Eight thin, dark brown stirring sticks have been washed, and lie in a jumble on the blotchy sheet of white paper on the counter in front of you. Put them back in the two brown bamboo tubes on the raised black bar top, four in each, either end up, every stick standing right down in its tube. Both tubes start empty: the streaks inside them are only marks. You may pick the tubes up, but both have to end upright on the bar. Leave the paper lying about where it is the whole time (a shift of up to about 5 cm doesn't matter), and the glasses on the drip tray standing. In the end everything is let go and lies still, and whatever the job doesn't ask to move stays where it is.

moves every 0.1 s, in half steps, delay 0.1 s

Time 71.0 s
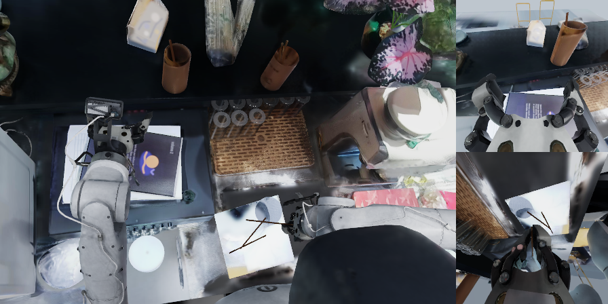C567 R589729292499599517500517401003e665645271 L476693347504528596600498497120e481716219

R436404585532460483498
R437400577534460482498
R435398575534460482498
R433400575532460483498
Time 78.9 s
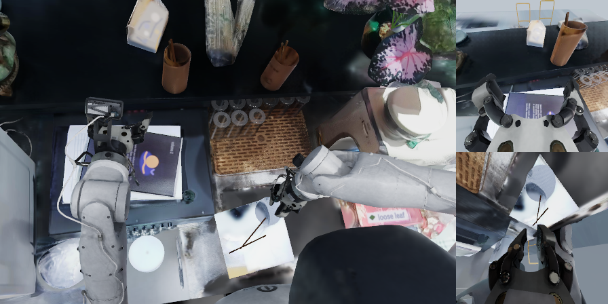C567 R581735297482597483578504438019e649625278 L476693347504528596600498497120e481716219

R520554484488508497500
R511534491492504497500
R507520493
R502508498e485492504
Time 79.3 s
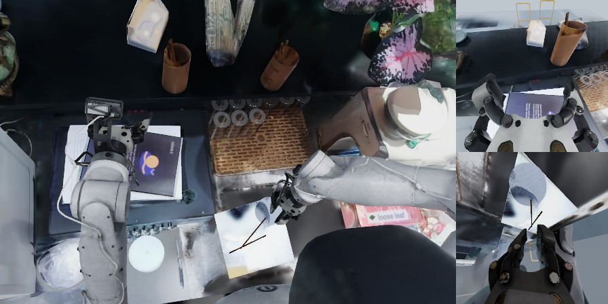C567 R584743295483596478576499435019e647627281 L476693347504528596600498497120e481716219

R500504500e486490502
hold
hold
hold
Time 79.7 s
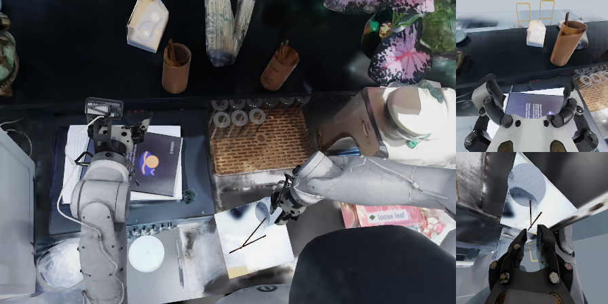C567 R584743295483596478576499435019e645628282 L476693347504528596600498497120e481716219

hold
R498530502500502502500
R494560503
R498560496
R499560494
R498568498
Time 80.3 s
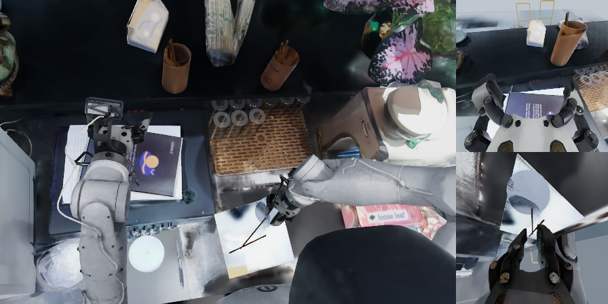C567 R583754296482596479575500434019e642634285 L476693347504528596600498497120e481716219

R498560496
R498542496
R498532498
R498522498
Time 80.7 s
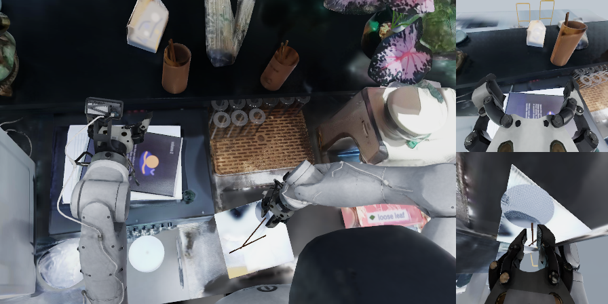C567 R582763295482596479575499434019e640640288 L476693347504528596600498497120e481716219

R500514498
R500508500500500500480
R498504500500500500480
R498502498500500500490
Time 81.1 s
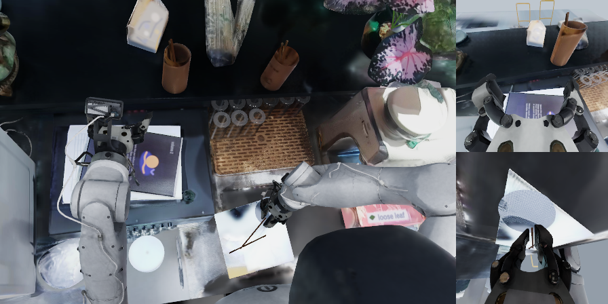C567 R583765295482596478575499434003e639641288 L476693347504528596600498497120e481716219

hold
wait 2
R500490498
R500478498
R500448502
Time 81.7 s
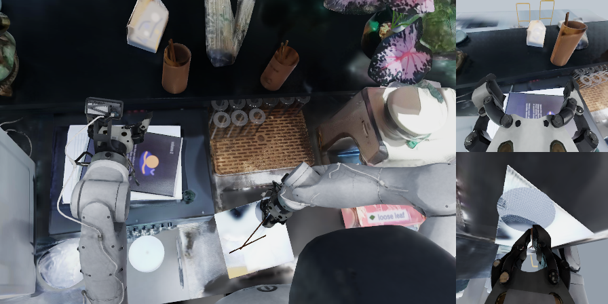C567 R582763295482596478575499434003e640639287 L476693347504528596600498497120e481716219

R500424504
R499402506
R499390506
R497428508
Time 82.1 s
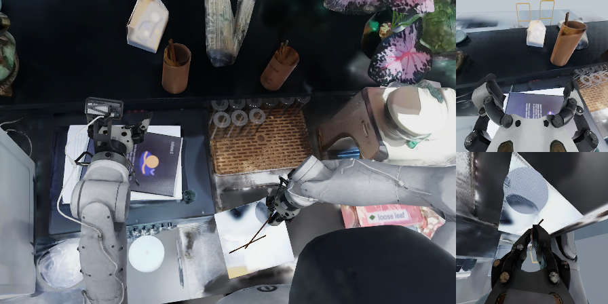C567 R583746294483596477575498434003e643631284 L476693347504528596600498497120e481716219

R497474508
hold
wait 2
R493474509508492499498
R486450519518486498498
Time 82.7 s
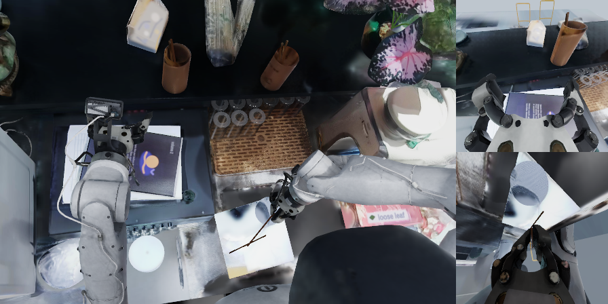C567 R582742295483596479576500435003e645624280 L476693347504528596600498497120e481716219

R467412539532476500498
R458390550538470500498
R449380559540468500498e472416459
R447384560540470500498e464420460
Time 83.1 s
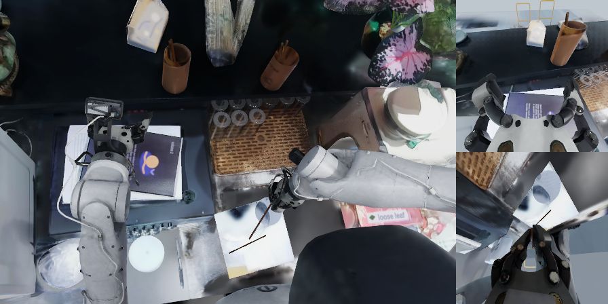C567 R575723304485599499587513452003e643614275 L476693347504528596600498497120e481716219

R444386566538470500498
R442388568536472500498
R438392571536474500498
R436396571536474500498e455454471
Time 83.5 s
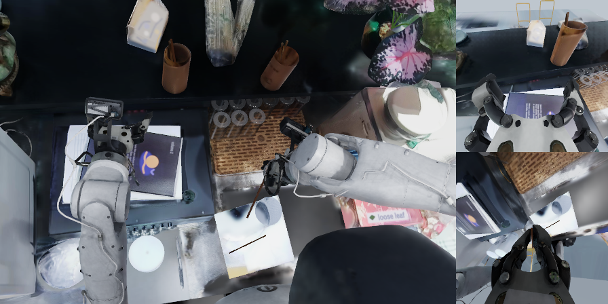C567 R565703315484597519594521472003e637604270 L476693347504528596600498497120e481716219

R433400573534474500498e449456474
R435400577534476500498
R431406579534476502498
R429410579534474500498
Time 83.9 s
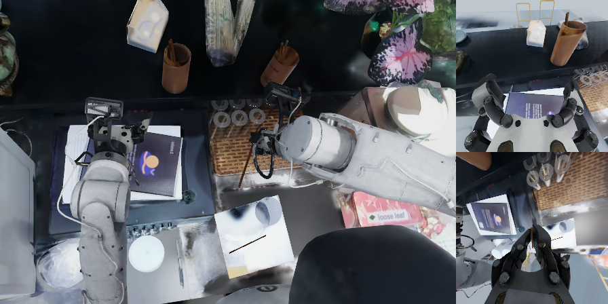C567 R552684330478590538597526496003e629597266 L476693347504528596600498497120e481716219

R427414580532474500498
R424418582532476500498
R422426586532476500498
R420432586534474500498
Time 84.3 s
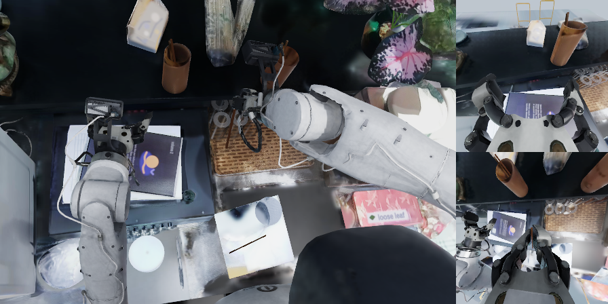C567 R535665349468577555595523523003e618597268 L476693347504528596600498497120e481716219

R419442590534474500498
R419448592534474500498e447540540
R417460595534474500498e444554548
R413468595534474500498
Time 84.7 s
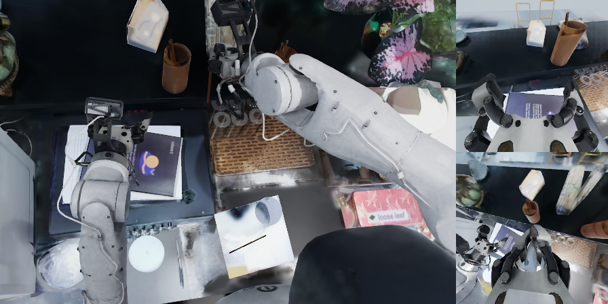C567 R519653367456561566588514546003e606603274 L476693347504528596600498497120e481716219

R422482584530476499498
R433492575526480499498
R453502559520486500498
R465506542514490500498e463560524
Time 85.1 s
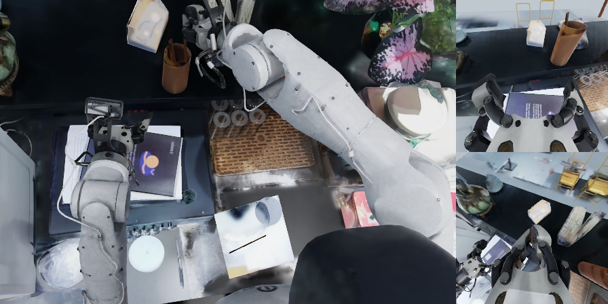C567 R506649381446549569580504560003e595614280 L476693347504528596600498497120e481716219

R481506528510494499498
R484504514504496502498
R491504505
hold
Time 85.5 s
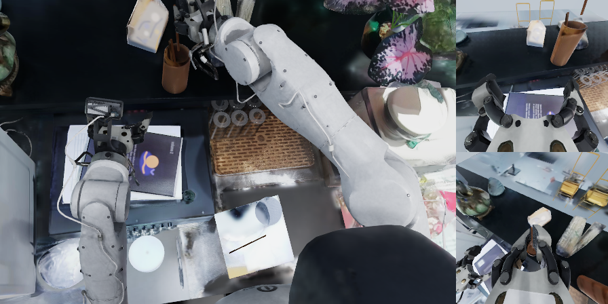C567 R502650386443544569577500564003e591621283 L476693347504528596600498497120e481716219

hold
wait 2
R498516496
R501532494
R505556492
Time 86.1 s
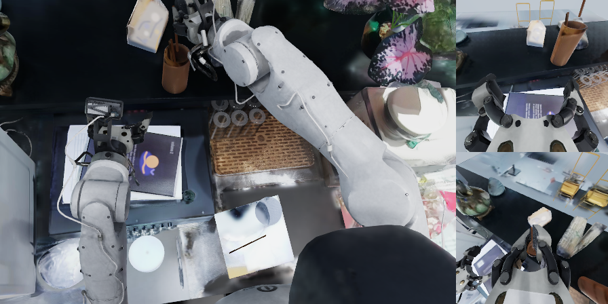C567 R501653385442544569577500564003e591622283 L476693347504528596600498497120e481716219

R509568495
R509580493
R509580493
R509572493e522526519
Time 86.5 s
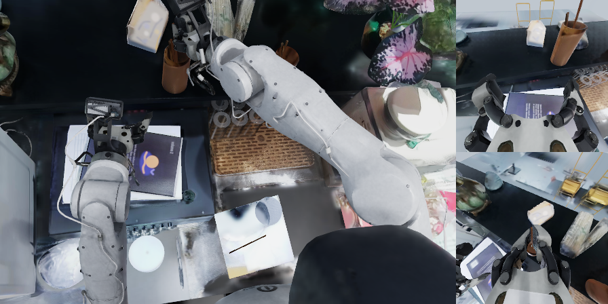C567 R502666384442544569577500564003e594624285 L476693347504528596600498497120e481716219

R509562493e520528516
R505544494
R502532496
R504518498
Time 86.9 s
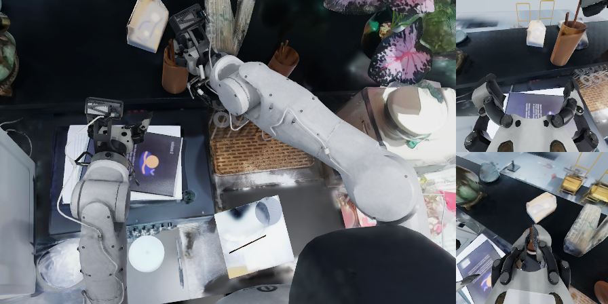C567 R503676383443544569577500564003e596628287 L476693347504528596600498497120e481716219

R504514498
R504506500500500498517
R502504502500500498517
R502500502502500500514
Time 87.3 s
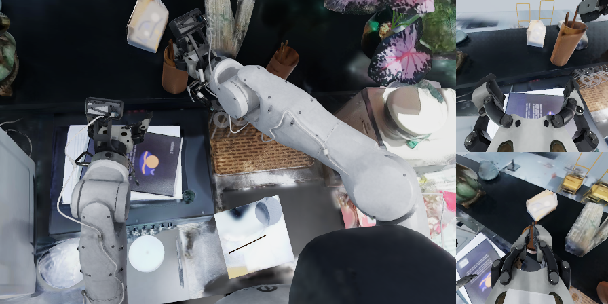C567 R504677383443544569577500564016e597629288 L476693347504528596600498497120e481716219

hold
hold
hold
hold
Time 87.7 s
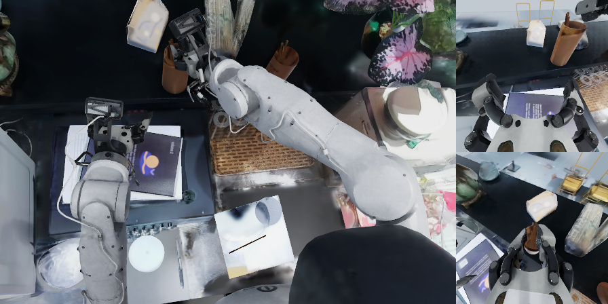C567 R504677383443544569577500564019e598627287 L476693347504528596600498497120e481716219

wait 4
R510490487497494492500
R521482476496488481500
R542470448495478469500
R559474422493470459500
R569486403493468457500
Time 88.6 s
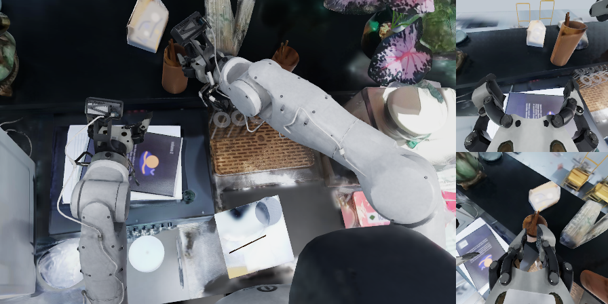C567 R512676372444560557565488575019e603618284 L476693347504528596600498497120e481716219

R570498395493468457500e564436467
R567516389491468457500e560452470
R559520388492470463500
R553530385492472465500
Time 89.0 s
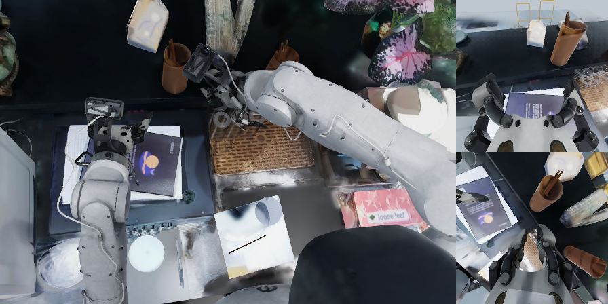C567 R524678353453577543544478587019e613607278 L476693347504528596600498497120e481716219

R555538387492472463500
R551544389494472465500e529480479
R549548389494474465500e528488487
R541554386491476469500
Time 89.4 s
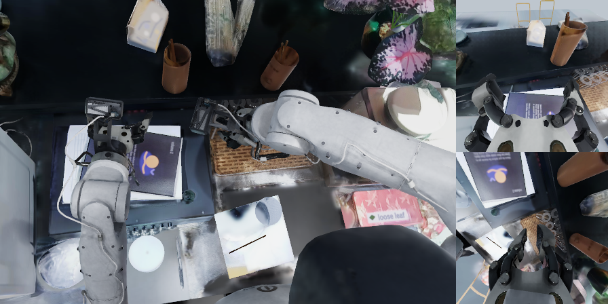C567 R538688328470591530517474595019e618601272 L476693347504528596600498497120e481716219

R539556388491474469500
R541562390492474467500
R536566391494476467500e488502503
R534572393493476469500e480512514
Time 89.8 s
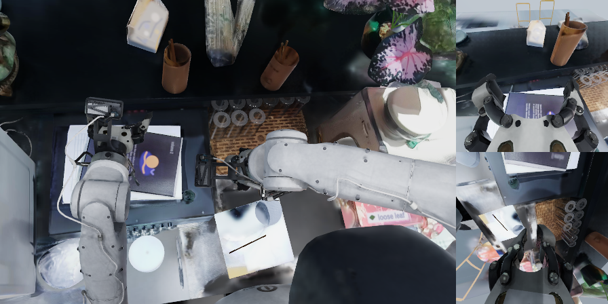C567 R546701306488597521495478597019e617599271 L476693347504528596600498497120e481716219

R530578393491476471500
R531586399491476469500
R531590403493476469500
R532596409493476471500e432544531
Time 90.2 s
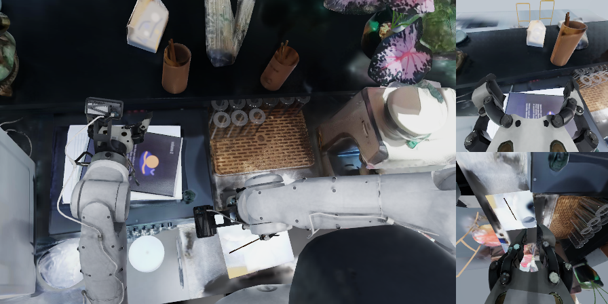C567 R553717287505599516476486596019e608603274 L476693347504528596600498497120e481716219

R532600413491476471500e428560536
R524596426491482475500
R520588444494484479500
R516566468496488485500
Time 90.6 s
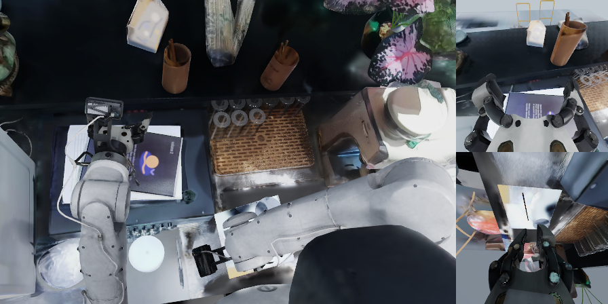C567 R558736273520597514461495592019e595613279 L476693347504528596600498497120e481716219

R513550477495492489500e479558526
R507532489499496494500e499548528
R504522486496498496500
R499508494
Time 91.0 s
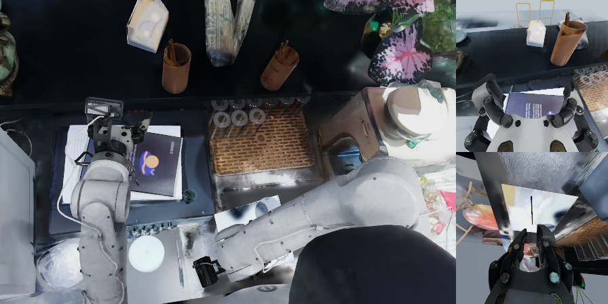C567 R560743270525596513457499590019e590621282 L476693347504528596600498497120e481716219

hold
hold
hold
R496530500
R494560499
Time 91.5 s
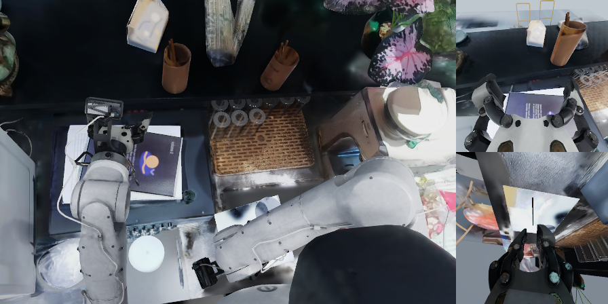C567 R559745270525596513457499590019e589624283 L476693347504528596600498497120e481716219

R496558496500502502500e495564524
R496558496e507572527
R497568494
R499558494
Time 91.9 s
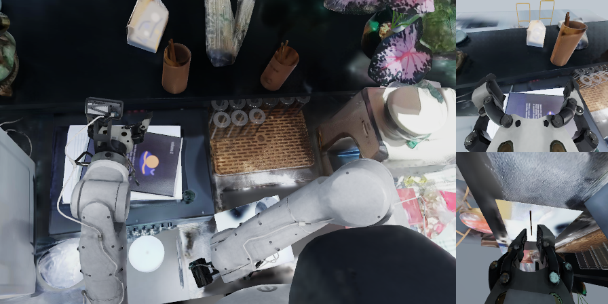C567 R559756270524596514457498590019e588634286 L476693347504528596600498497120e481716219

R500540496e507550513
R498530498e517548514
R499524494
R498514496
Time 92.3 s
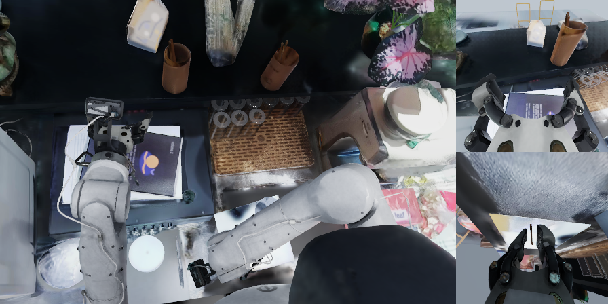C567 R559764270524596513457499590019e588644288 L476693347504528596600498497120e481716219

R500506500498500500481
R500502500498500500480e508510505
R500502500500500500490e508510505
hold
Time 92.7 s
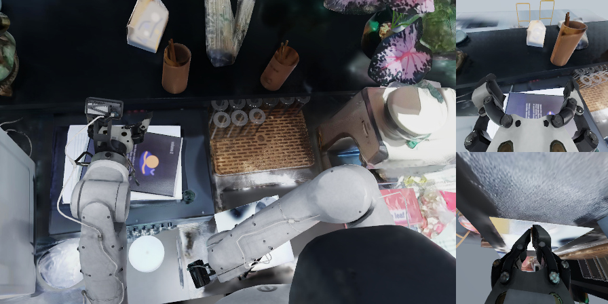C567 R559765270525596513457499590003e588645289 L476693347504528596600498497120e481716219

hold
hold
R498490498
R498478498
R498446502
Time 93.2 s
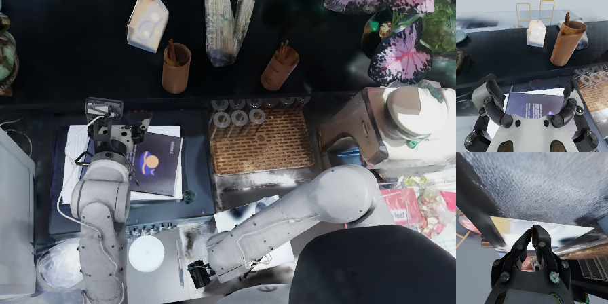C567 R559763269525596512457499590003e590644289 L476693347504528596600498497120e481716219

R500424504e541462509
R498402504e551452508
R496392502
R494430503
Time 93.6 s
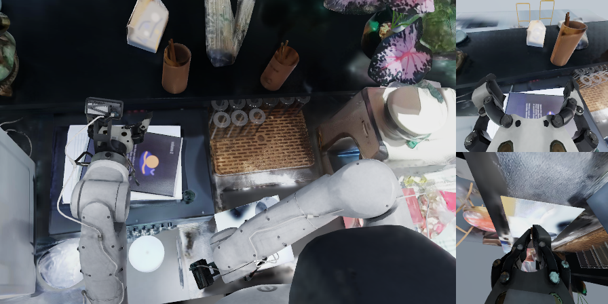C567 R559746269525596512457500591003e596637290 L476693347504528596600498497120e481716219

R495474506
hold
hold
hold
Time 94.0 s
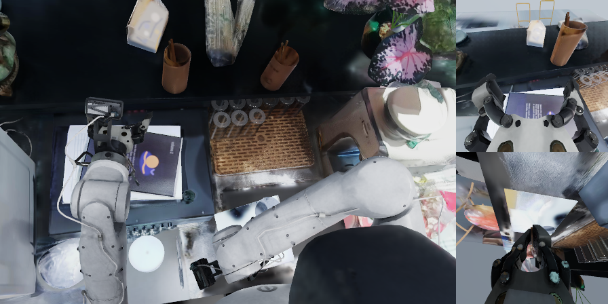C567 R558743269524596512457499590003e598633289 L476693347504528596600498497120e481716219

hold
hold
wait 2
R495476511501506508498
R490454521504514517498
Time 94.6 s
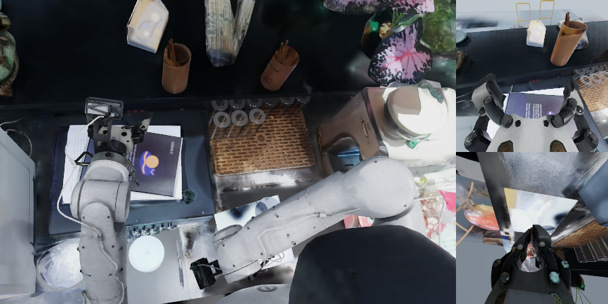C567 R558742270524596512458499591003e600632289 L476693347504528596600498497120e481716219

R479420540507522529498
R472398551508526535498
R466388567508526535498
R464390568508524533498
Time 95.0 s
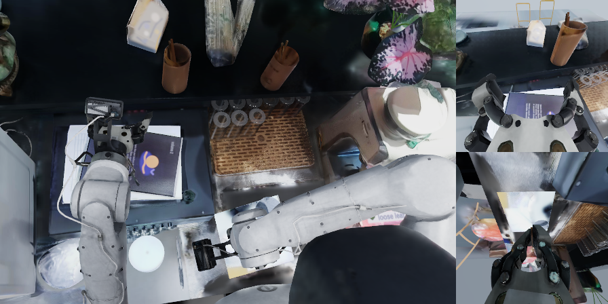C567 R554726278507599514474488596003e615624288 L476693347504528596600498497120e481716219

R463394574508526533498
R461396578508526533498e566496485
R461400582507524531498e551504490
R459404580507522531498
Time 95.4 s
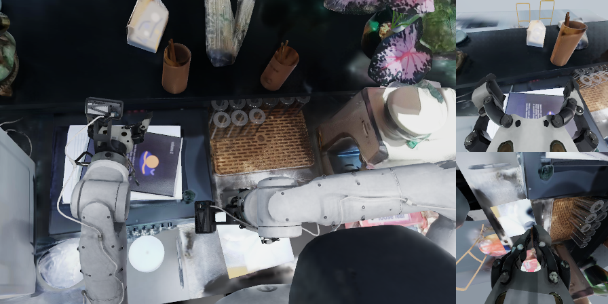C567 R546703294485597521497479598003e630620284 L476693347504528596600498497120e481716219

R458406584507522529498
R458406586507522529498
R456410590505522529498
R455414592505522529498e495512508
